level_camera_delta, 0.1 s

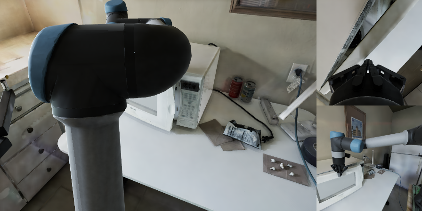R -132 434 822, 6 99 16, 16 15 -98, 1. Camera 728, 0 60 80, 100 -1 0

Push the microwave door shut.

R522502501500500500499
